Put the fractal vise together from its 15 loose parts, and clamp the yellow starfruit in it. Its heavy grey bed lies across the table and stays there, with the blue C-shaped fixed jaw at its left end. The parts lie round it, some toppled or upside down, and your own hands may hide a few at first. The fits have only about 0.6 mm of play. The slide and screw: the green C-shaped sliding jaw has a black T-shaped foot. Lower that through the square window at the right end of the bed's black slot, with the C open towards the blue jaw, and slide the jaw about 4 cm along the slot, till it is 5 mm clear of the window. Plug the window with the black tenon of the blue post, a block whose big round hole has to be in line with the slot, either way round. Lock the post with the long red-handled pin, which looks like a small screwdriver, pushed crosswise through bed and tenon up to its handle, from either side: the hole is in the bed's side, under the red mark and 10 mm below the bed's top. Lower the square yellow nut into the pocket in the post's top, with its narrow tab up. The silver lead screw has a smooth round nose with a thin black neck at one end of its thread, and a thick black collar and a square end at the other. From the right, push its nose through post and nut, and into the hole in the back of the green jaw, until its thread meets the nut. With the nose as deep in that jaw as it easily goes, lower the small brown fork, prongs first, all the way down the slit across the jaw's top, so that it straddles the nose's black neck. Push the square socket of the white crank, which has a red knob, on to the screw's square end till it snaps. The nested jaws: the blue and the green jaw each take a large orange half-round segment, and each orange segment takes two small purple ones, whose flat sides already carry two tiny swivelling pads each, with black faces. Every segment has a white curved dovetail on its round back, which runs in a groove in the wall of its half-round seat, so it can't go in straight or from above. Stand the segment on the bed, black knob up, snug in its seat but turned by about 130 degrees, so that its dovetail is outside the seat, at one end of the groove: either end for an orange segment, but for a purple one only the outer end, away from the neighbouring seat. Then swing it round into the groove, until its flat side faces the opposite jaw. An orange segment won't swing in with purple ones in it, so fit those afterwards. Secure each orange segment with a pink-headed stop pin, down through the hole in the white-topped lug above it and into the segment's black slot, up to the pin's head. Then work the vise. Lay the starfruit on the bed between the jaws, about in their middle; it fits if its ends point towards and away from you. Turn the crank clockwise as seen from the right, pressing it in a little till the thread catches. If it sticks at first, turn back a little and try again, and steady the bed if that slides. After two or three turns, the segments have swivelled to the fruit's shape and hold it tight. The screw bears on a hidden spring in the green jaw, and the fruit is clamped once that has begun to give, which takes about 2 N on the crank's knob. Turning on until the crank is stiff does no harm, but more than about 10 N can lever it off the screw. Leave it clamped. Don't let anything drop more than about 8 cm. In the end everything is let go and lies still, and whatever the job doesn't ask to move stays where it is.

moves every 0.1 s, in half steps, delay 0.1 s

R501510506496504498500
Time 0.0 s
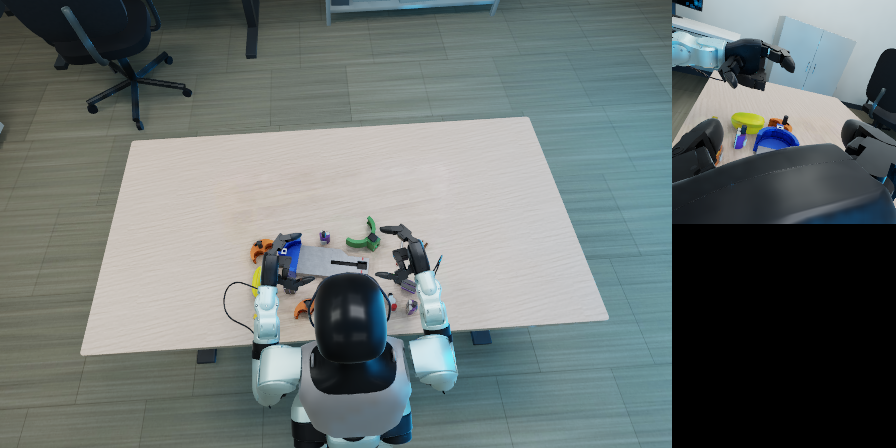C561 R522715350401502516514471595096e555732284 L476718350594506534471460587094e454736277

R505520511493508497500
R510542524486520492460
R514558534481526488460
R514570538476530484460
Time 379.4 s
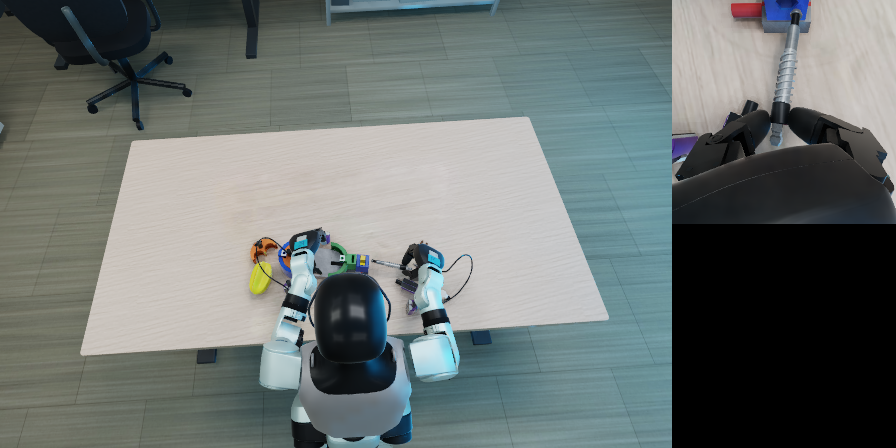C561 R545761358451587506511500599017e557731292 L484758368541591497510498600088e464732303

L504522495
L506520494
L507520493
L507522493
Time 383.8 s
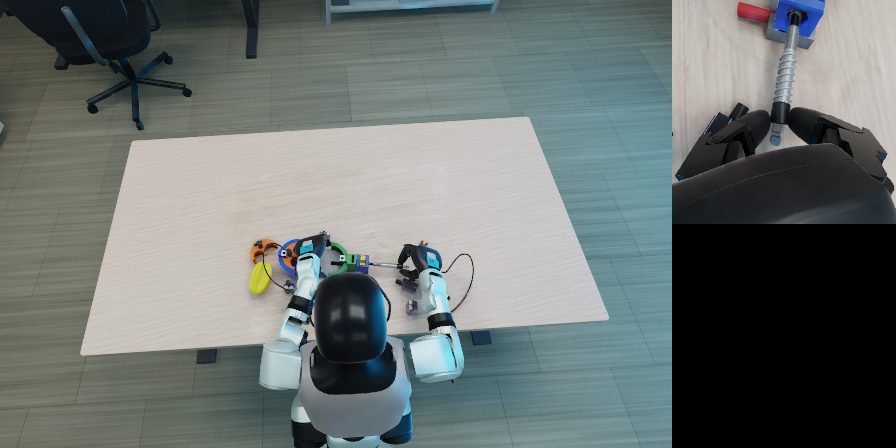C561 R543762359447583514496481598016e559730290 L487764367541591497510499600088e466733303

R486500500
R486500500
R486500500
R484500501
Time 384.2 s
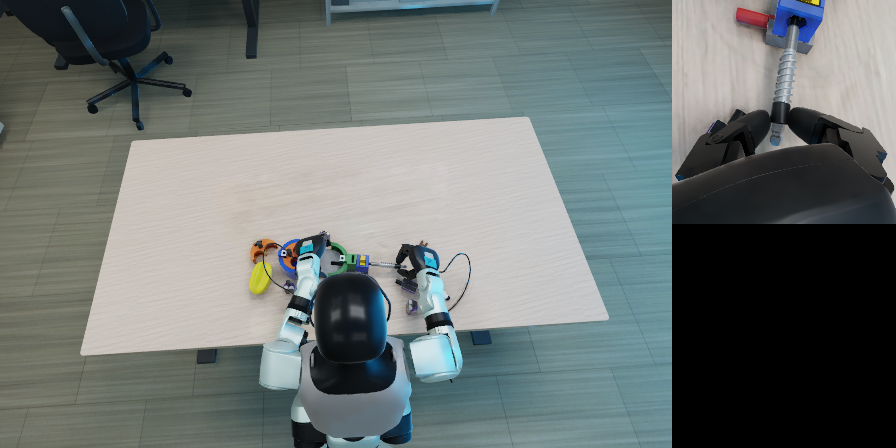C561 R541762360447584514496481598016e558731291 L487764367541591497510499600088e466733303

R479500501
R481502500
R481502500
R481500500
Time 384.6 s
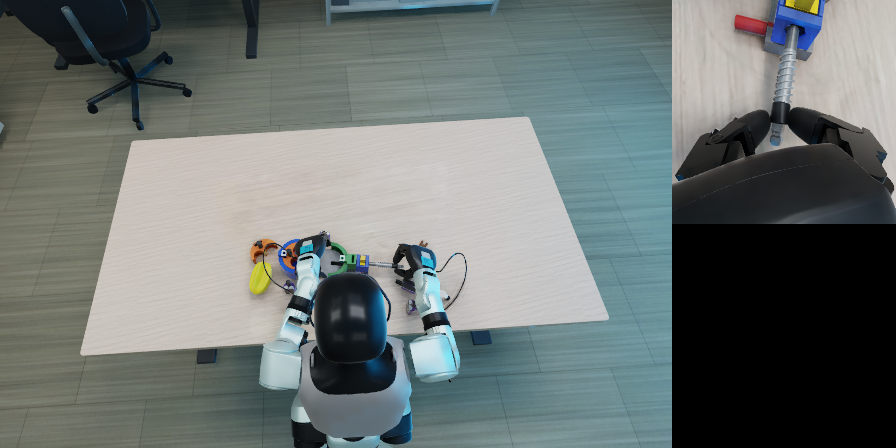C561 R539762360447584514496481598016e557731291 L487764367541591497510499600088e466733303

R479500501
R477500500
R474500500
R478500499
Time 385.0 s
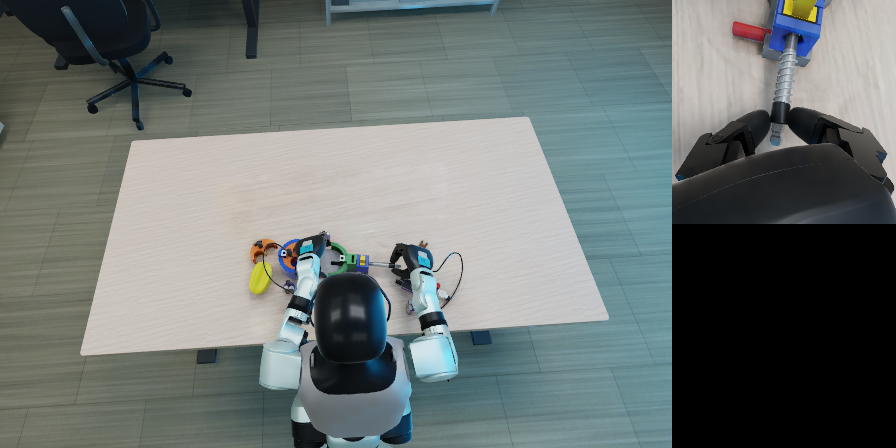C561 R537762360447584514496481598016e556731291 L487764367541591497510499600088e466733303

R483498499
R484500501
R484500501
R484500501
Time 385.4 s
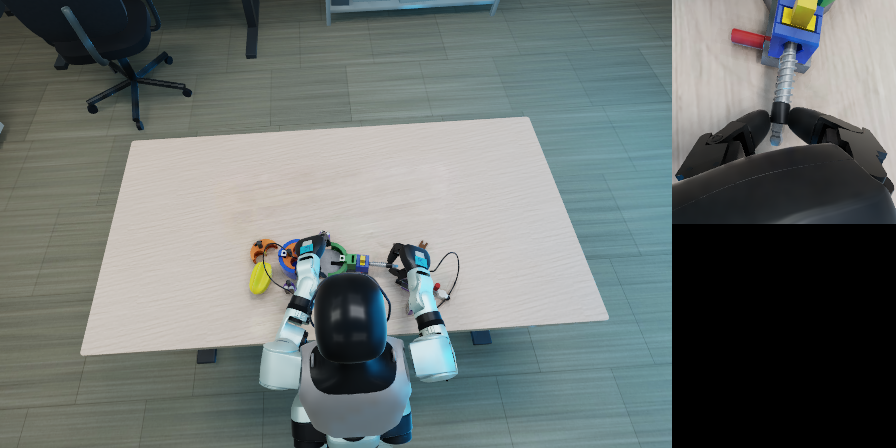C561 R535762360447584514496481598016e555732291 L487764367541591497510499600088e466733303

R483502499
R483502499
R478502499
R476500499
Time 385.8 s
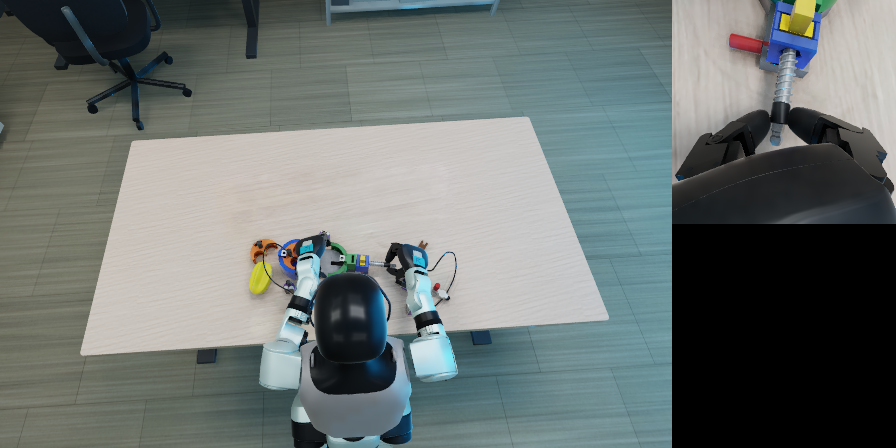C561 R534762361447584514496481598016e554732292 L487764367541591497510499600088e466733303

R476500499
R478500499
R480500498
R482502497
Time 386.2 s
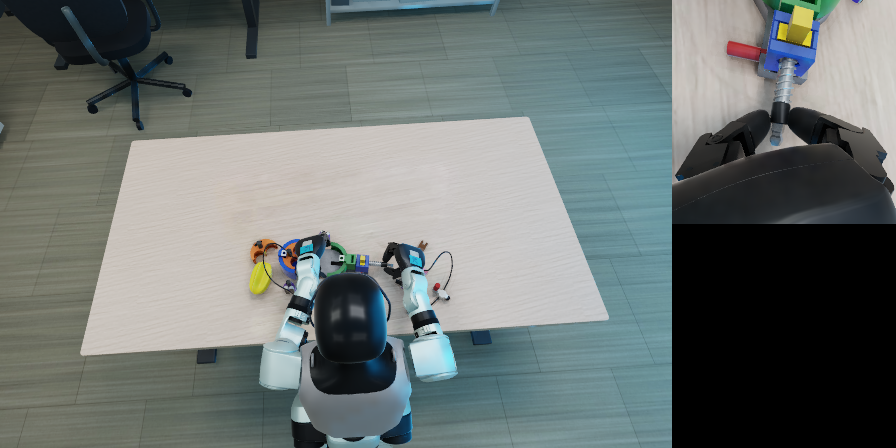C561 R531762361447584514496481598016e553732292 L487764367541591497510500600089e466733303

R485502498
R483502499
R482502497
R485502498
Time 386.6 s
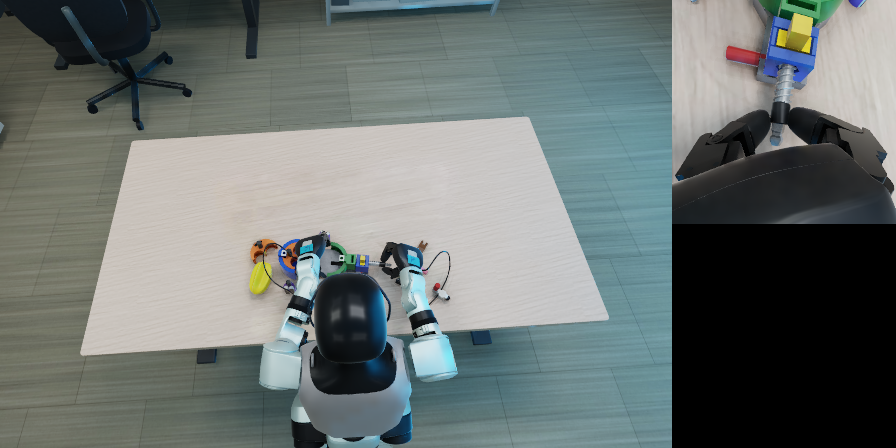C561 R530762361447584515496480598016e552732293 L487764367541591497510500600089e466733303

R486502497
R489502497
R491502496
R491502496
R491502496
R491502496
